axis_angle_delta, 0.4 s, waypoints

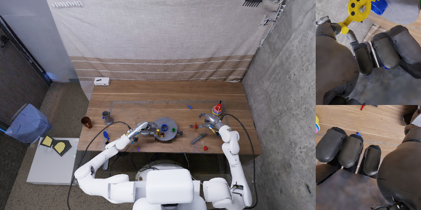R 491 -257 209, 8 45 -89, -96 29 6, 61, tips -57 -130 234, -57 -201 235, -22 -142 136, 2 -144 130, 17 -149 127. L 448 59 189, -20 -89 -41, 98 -21 -2, 10, tips -68 160 211, -67 179 213, -40 150 120, -16 154 117, 1 158 112. Camera -108 40 1402, 54 1 -84, -1 -100 -2

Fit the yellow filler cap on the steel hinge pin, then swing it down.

right position: 0.0 0.0 0.0; rotation: 0.22 -0.26 -0.94 0.1; gripper: 5.9; thumb: 0.0 0.0 0.0; index: 0.0 0.0 0.0; ring: 0.0 0.0 0.0
left position: -0.9 -2.4 -0.1; rotation: 0.96 -0.27 -0.01 17.8; gripper: 0.0; thumb: 0.0 0.0 0.0; index: 0.0 0.0 0.0; little: 0.0 0.0 0.0
